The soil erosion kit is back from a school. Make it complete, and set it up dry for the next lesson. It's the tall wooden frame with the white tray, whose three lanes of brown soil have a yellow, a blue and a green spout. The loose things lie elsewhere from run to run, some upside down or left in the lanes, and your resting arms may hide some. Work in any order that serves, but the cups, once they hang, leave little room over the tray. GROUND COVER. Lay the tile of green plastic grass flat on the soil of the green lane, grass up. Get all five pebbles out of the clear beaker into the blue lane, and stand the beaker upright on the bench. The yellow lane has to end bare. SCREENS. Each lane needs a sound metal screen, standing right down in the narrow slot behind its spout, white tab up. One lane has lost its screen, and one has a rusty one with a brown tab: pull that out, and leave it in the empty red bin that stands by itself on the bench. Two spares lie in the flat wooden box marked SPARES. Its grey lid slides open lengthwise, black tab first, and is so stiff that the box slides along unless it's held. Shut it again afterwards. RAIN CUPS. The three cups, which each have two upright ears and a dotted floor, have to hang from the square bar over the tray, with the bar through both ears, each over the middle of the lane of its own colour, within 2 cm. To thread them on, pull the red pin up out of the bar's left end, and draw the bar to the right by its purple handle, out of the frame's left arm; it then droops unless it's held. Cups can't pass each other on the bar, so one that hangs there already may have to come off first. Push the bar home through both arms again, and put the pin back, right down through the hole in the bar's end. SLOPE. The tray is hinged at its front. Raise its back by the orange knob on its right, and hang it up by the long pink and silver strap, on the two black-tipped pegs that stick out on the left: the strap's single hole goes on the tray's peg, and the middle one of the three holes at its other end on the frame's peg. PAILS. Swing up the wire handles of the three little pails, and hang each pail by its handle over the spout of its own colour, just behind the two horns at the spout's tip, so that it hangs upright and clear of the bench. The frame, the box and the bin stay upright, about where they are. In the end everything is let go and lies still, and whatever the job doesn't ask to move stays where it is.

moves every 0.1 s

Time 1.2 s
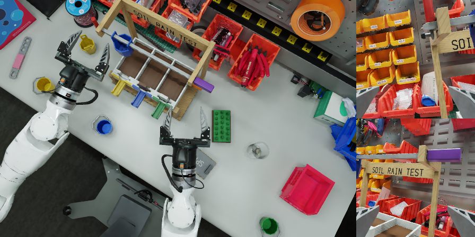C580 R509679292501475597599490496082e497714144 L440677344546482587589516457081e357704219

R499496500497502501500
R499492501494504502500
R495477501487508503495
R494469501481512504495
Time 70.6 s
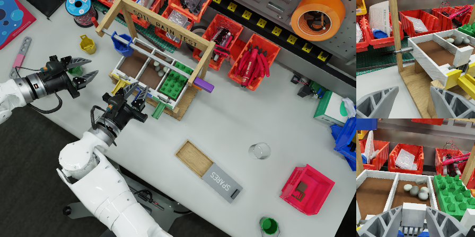C580 R475692312548532582587491452026e492644199 L435696328575543550555500417036e331649230

R500508500e496496501
R500505500
R500504499
R500504499
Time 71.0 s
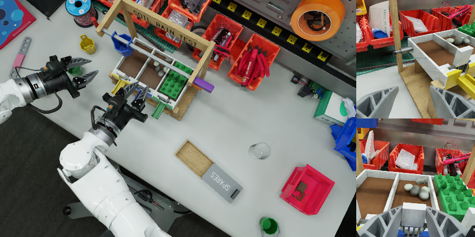C580 R475693312548531582588491453026e491643199 L435696328575543550555500417036e331649230

R500505499
R500505499
R500504499
R500504499
R500505499
R500504499499500500514
R500504499499500500512
R500503499499500500508
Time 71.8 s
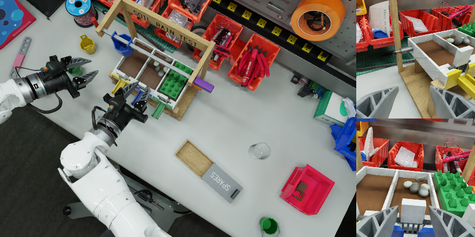C580 R475694312548532582587490453036e491643199 L435696328575543550555500417036e331649230

hold
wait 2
R496496494
R492492488
R493488470499501502500 L502497495500503501500
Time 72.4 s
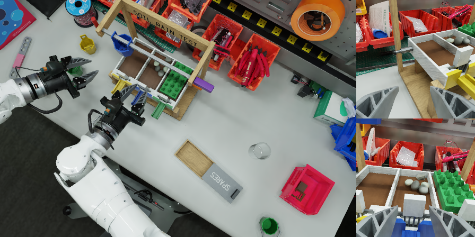C580 R474693307548533581587490452036e493641198 L435696328576543549554500416036e331648230

R496486456498501503500 L504495490500506503500
R516495452497502504500 L511490479501512507508
R536506451495503506500e540477473 L518485468501518511508
R548512450494505507500e543477466 L531482459501520511511
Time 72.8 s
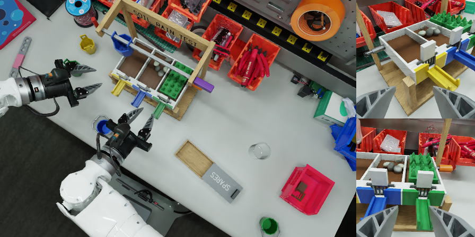C580 R479693290548541578587493450036e504635192 L439694319578552536539505408043e332646231

R549509452494504505500 L540482456501521511508
R548511451494504506500 L547488452501521511510
R549512450494504506500 L548490454501519510506
R548513450493504506500e535490448 L548496454501518510508e533492519
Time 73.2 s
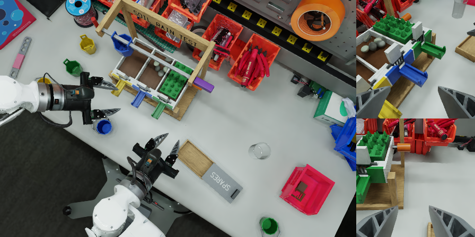C580 R501699268548553570584496446036e523631172 L459690297575566511506510401056e343640238

R548513450493505507500e531491444 L549500457501517510506e539494520
R549510450494505506500 L552504457500518509509
R549512449494505506500 L552508459500518509506
R548513449494505507500 L550515463501518510508
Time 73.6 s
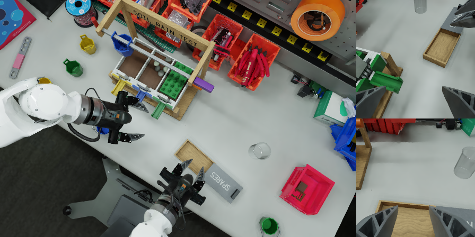C580 R520704248546564562581498442036e535631148 L480693280565576492478509403067e364637245

R548513449494505507500 L550521466501519511506
R547512450494506507500 L547529473501519512513
R546512452494506507500 L543536479501519512511
R538509460495505506500 L531538489500516510506
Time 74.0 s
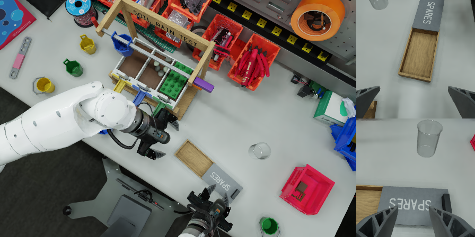C580 R538710229543574552578499437036e538639122 L499705268547585476449504414080e394636246

R533507467497504505500 L523536496500512508500
R522504479499503503500 L513526503501507506500
R515503486499503502500 L509516501500504504500
R506502494 L504507503
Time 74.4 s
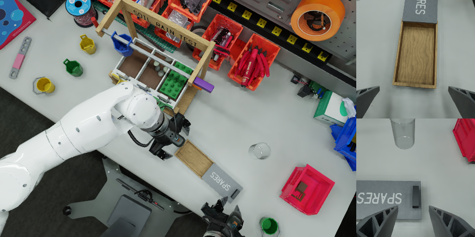C580 R546711221542577549576500435036e536645111 L504714267538588472440500420080e412642241

R503501498 L501503503
hold
hold
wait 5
R504506504 L503508497
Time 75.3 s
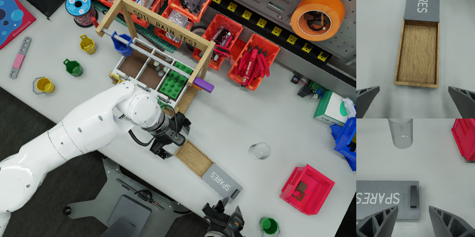C580 R547712221542577549576500435036e536645111 L504715268538588472440500420080e413643241

R507512508 L505515494
R509517509 L506519491
R509518509 L507520491
R508517508 L507519492
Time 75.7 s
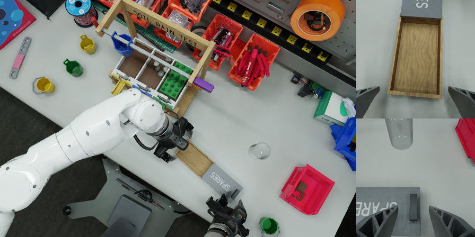C580 R550717225542576549576501435036e537643116 L507722265538588472440500420080e415646240

R507516508 L507518493
R507514507 L506515496
R506513506 L505513496
R503508503500500499463 L503507498
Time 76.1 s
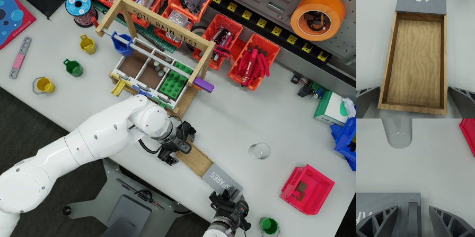C580 R553722228542576549576500435029e538642120 L509727263537588471440499420080e417649239

R500503500500500499463 L501502499
R498501500500500500478
R499501500500500500491
R499501500500500500491
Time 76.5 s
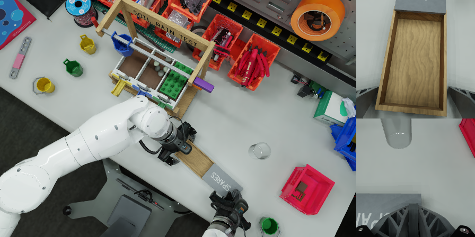C580 R553723228543576549575500434010e538642120 L509728262537588471440499420080e417649239

R499501500499500500491
hold
hold
hold
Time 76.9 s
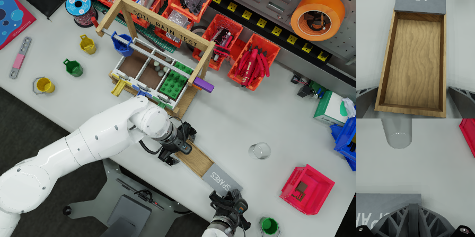C580 R553723228543576549575500434010e538642120 L509728263537588472440500420080e417649239

hold
L500500501500500500480
L500500501500500500480
L500500499500500500487
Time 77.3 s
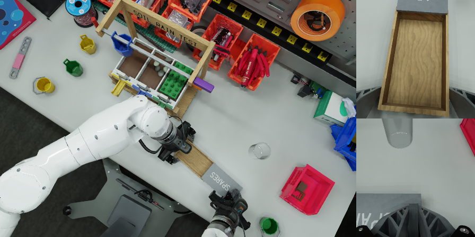C580 R553723228542576549576500435010e538642121 L509728263537588472440500420073e417649239

L501500499500500500487
L501500499500500500487
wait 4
R495500504
R490500508
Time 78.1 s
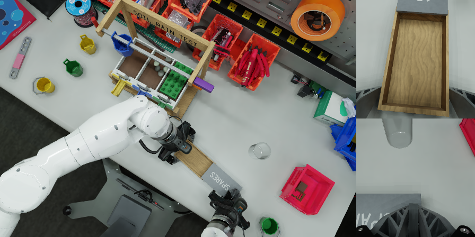C580 R552723229543576548575499434010e538641123 L509728263537588472441500420073e417649239

R481500516
R475500521
R472500524
R471500525
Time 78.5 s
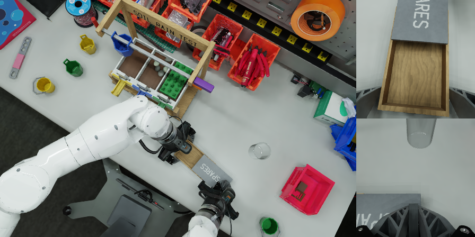C580 R543723237543576548575499434010e538638134 L509728263537588472441500420073e417649239

R471500526
R471500525
R474500523
R476500521
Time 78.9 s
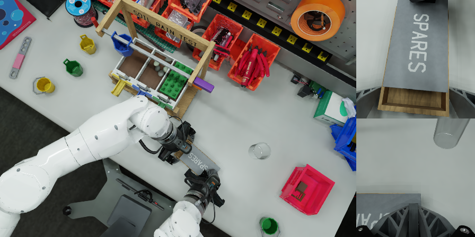C580 R534723245543577548575499434010e537636146 L509728263537588472441500420073e417649239

R481500516e496504519
R485500513e497505513
R491501508
R494500505
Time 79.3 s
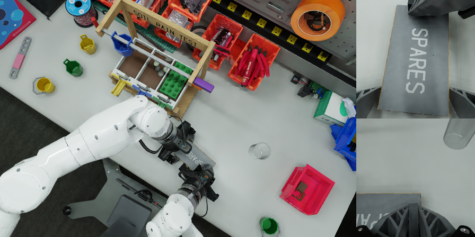C580 R530723249544576547575498433010e535637152 L509728263538588472441500419073e417649239

R494500504
R494500504
R494501504
R494501504
R494500504
R494500504
R495500503502498502520 L500500498500501500514
R497500501502498502520 L500500498500501500508
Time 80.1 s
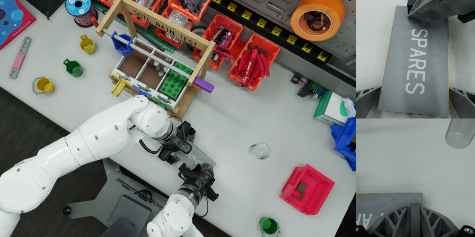C580 R529723249543577548575500434021e536637152 L510728263538588472440500420077e416649239

R497494499501499501515 L497494501500500500506
R497488498 L493487507
R495478499 L482474509504498499500
R494471499 L472465509507497498500
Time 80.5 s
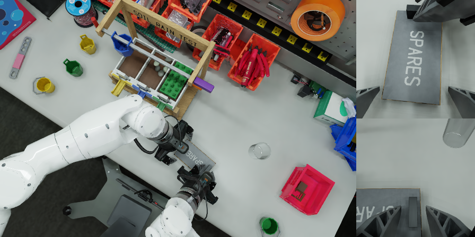C580 R528719246542578547575499434029e536635150 L505721264539589476442503419080e408644242

R495474500 L461474503511496498500
R498485502 L468490497511497498500
R498489502 L458497489514497498500
R498492502 L445496503513497499500
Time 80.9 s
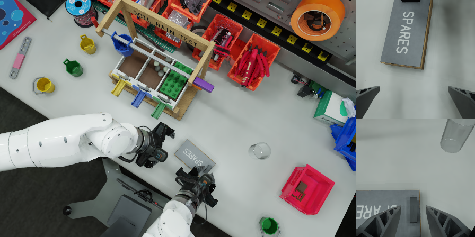C580 R527714246542577548575499434029e536634148 L490716264543590495448520417080e383635247

R499493504 L435493511509499500500
R499495503 L437494525506499501500
R499495503 L439495527e450503491
R500495503 L440495532499502502500e459506491
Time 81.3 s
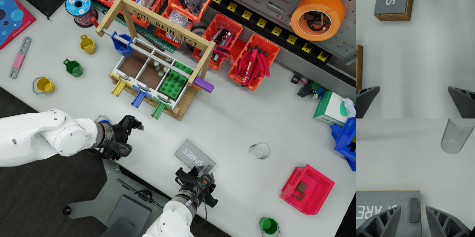C580 R527714246542577548575500434029e536633148 L465714273541591500446525420080e361633245

R500496503 L442495532496503503500
R499497502 L443495535493503504500
R499498502 L443495534490504505500
R500499502 L451496529490503506500
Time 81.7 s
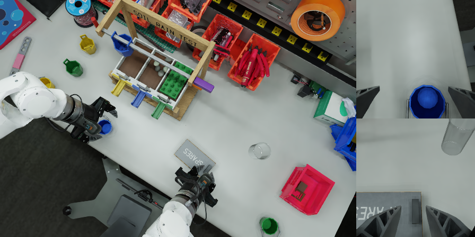C580 R527713246542577549576500435029e536633148 L442711283535592485438511423080e356634243

L460498523490503506500
L474500514492503504500
Re498494502 L482501512495501503500
Re498494502 L491502506497500502500
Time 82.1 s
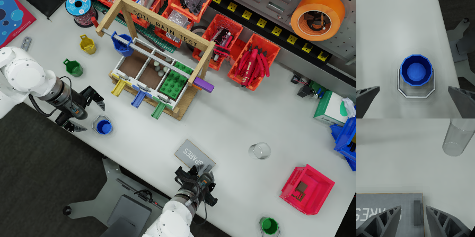C580 R527713247542576549576501435029e536632148 L433710288530592474434500425080e360635245

L496502503
L497502501
L497501501
L497501501
L498501501
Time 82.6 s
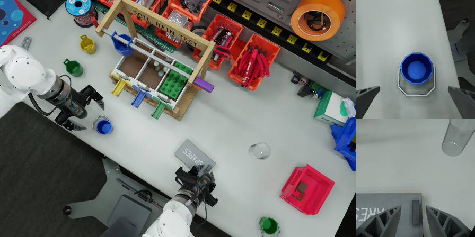C580 R527713247542577549576500435029e535632148 L432710288530592474434500424080e361635245

L498501501
hold
hold
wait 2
L502508497
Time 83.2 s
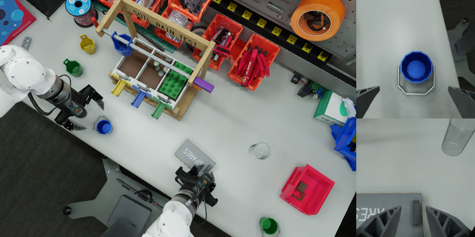C580 R527713247542577549576500435029e535632148 L432711288529592474435500424080e361635245

L504515495
L506526491
L508532490
L505526490
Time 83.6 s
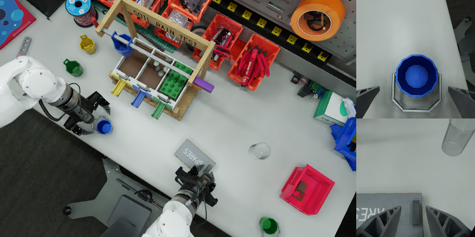C580 R527713247542577549576500435029e535632148 L435720286530592475435500424080e361638246

L503517493e500499500
L502507497500499500472e500496499
L500502499501500500472
L502499500501500499484
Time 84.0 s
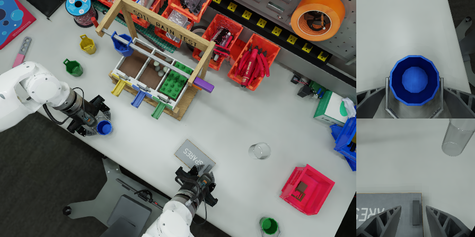C580 R527713247542577549576500435029e535632148 L436724284530592474435500424062e361638246

L500499501500500500490
L500499501500500500490
L501499500500500500490
hold
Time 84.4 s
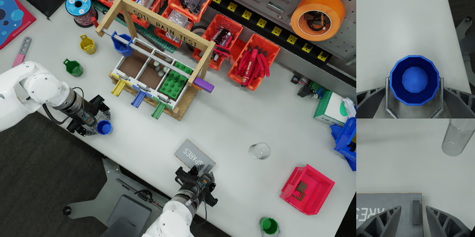C580 R527713247542577549576500435029e536632147 L436724284529592474435500424062e361637246

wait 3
R503496497499497500500 L500492500
R505492494498493500500 L500484500
R517487483496486501514 L504482502506506505490
R527484474494479501514 L508483502512512510490
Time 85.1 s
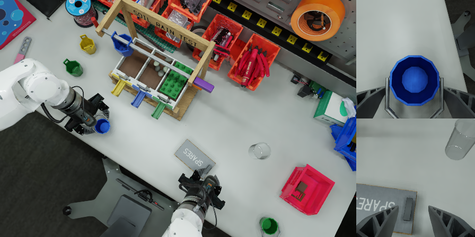C580 R530710242532580551586497450039e537633136 L436719285523595478431500428062e364634245

R542488463494479502518 L513487499516516513490
R548493456493479502512 L511491500518518514490
R553500451493482502515 L512493500518518514490e528471493
R552503451495483503510 L512494501519518513490e527470491
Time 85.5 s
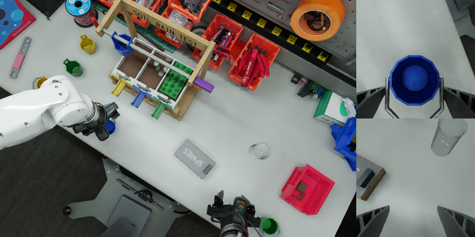C580 R548708226514585550598495481059e537642113 L441715286501600501415501447062e374624244

R551505451495484503511 L509494502521518512490
R555506445493480502507e492504477 L510494500521518510490
R562507435491478502516e494500484 L511494500521518509490
R566511426489476503513e496486495 L512494499522518508490
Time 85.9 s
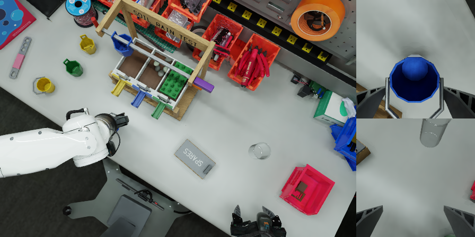C580 R562708217504586551600495500076e534641106 L446712288491593534404501471062e381615240

R563513423487476503508 L511495499522518506490
R560512421485477502500e500469515 L511495498522518505490
R546509436487484501500e501475517 L510495499522517503490
R529505464492494500500 L511496498522518502490
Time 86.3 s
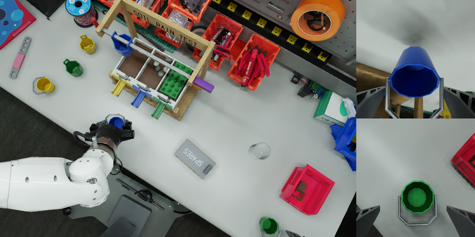C580 R579710197490591540597499525080e534634110 L451710289497578562400502494062e385610237

R510503489497498500500 L509497498522518501490
R503501498 L509497498522517500490
L508497498522517498490
L509498498521517497490
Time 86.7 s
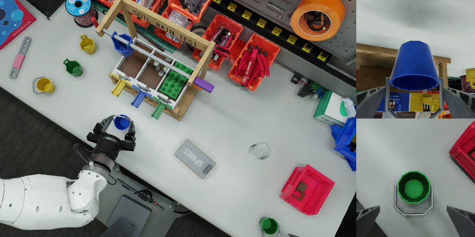C580 R581711194490592537596500527080e534632111 L458705289522548585403502523062e393608234

L506500499520516496490
L506500499520516495490
L503502500516513496490e472549537
L502501501514511493490e465553537
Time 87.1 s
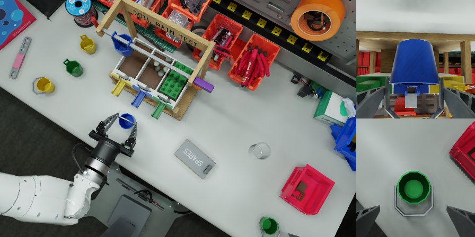C580 R581711194490592537596500527080e534632111 L462703289542525587410499543062e395616239

L500502501511508493490e473543526
L497504502508505495490e482531517
L494508503
L498503501
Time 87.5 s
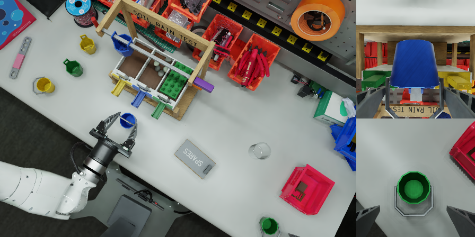C580 R581711194490592537596500527080e534632111 L462704289549515586413500549062e389626245

hold
hold
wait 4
L503500508
L507500514
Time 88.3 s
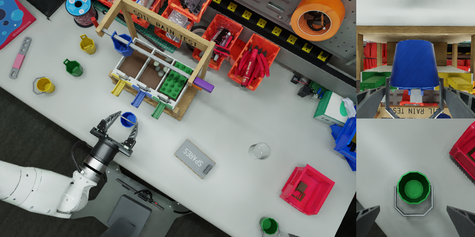C580 R581711194490592537596500527080e534632111 L463704290549515586413500549062e389627245

L512498524e477516507
L516498529499499500490e473521509
L512500530
L514499525
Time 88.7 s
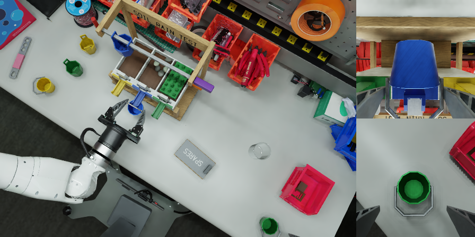C580 R581711194490592537596500527080e534632111 L469704301548516586413500549062e382633247

L508506515e493518504
L503511507e492522504
L498512502
L499504500
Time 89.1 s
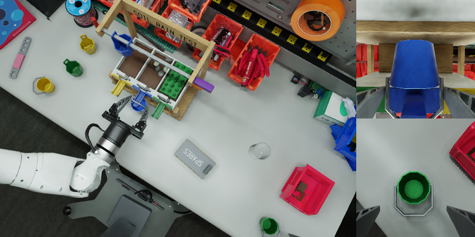C580 R581711194490592537596500527080e534632112 L470707304548516586413500548062e380639248

hold
hold
hold
R499507503 L500500500500501500514
R499514506 L500500500500501500507
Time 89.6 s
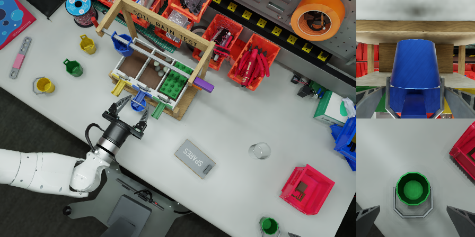C580 R581713195490592538596500527080e535633112 L470707304548516586413500549068e379639248

R497524509 L495499493
R496531511 L492498486e488505501
R496526508500499500500 L486497476e483506500
R496518505 L482497469
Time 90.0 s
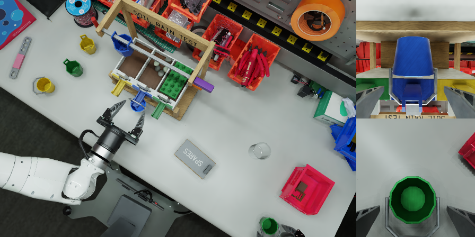C580 R580723198490592538596499527080e536634116 L466705297548515586413500549069e375640248

R498508503500499500471 L487499473
R499503501499499500471 L492499483
R500500501500500500483 L495499493e490508500
R500500501500500500490 L498500498e491509500
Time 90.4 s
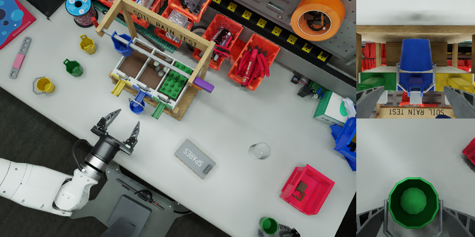C580 R580724199490592538596500528062e536634117 L463704291549515586413499549069e372640248

R500500501500500500490 L499502500
R500500500500500500490
R500500500
hold
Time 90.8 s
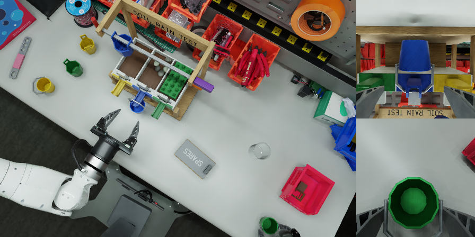C580 R580724199489592538596500528062e536634117 L463705291548516586413500549069e372641248

hold
hold
hold
hold
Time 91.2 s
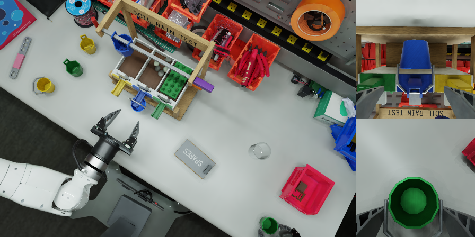C580 R580724199490592538596500528062e536634117 L463705291548516586413500549069e372641248

hold
hold
hold
hold
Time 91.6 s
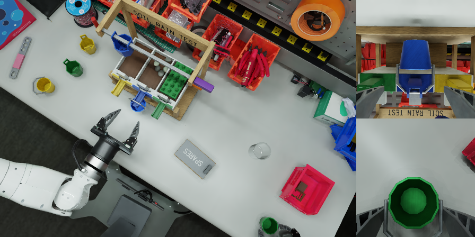C580 R580724199490592538596500528062e536634117 L463705291548516586413500549069e372641248

hold
hold
hold
hold
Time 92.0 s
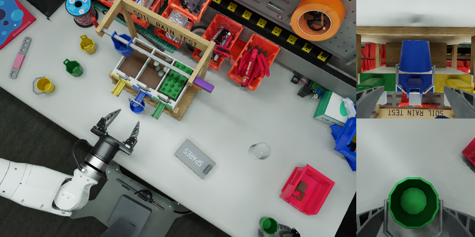C580 R580724199489592538596500528062e536634117 L463705291548516586413500549069e372641248

hold
hold
hold
hold
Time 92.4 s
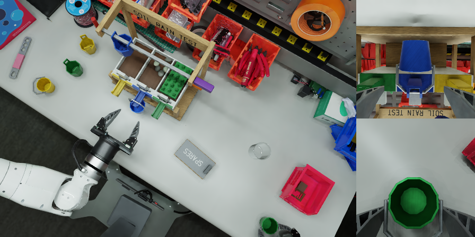C580 R580724199489592538596500528062e536634117 L463705291548516586413500549069e372641248

hold
hold
hold
hold
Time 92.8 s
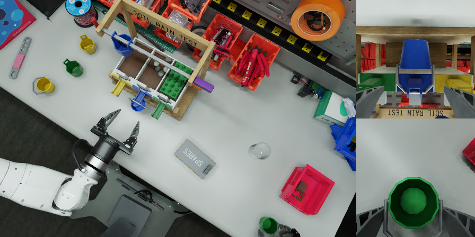C580 R580724199489592538596500528062e536634117 L463705291548516586413500549069e372641248

hold
hold
hold
hold
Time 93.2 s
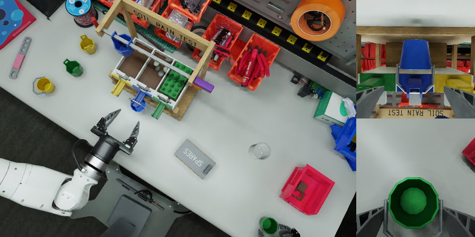C580 R580724199489592538596500528062e536634117 L463705291548516586413500549069e372641248

hold
hold
hold
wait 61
R499492500 L497493502
